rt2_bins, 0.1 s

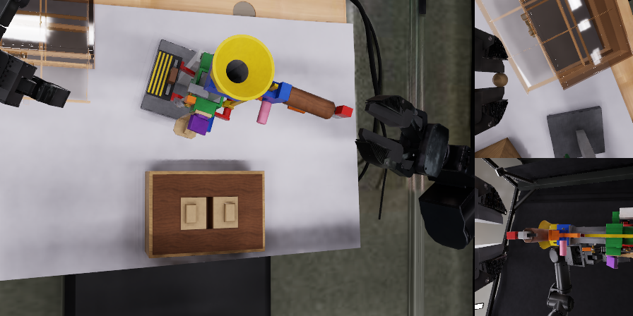R 363 -162 345, 25 91 32, -96 28 -5, 26. L 421 277 173, 4 -31 -95, -44 -86 26, 19. Camera 292 202 876, 4 -30 -95, -1 -95 30

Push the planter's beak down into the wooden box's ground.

0 128 128 128 128 128 128 173 124 132 138 125 127 116 215
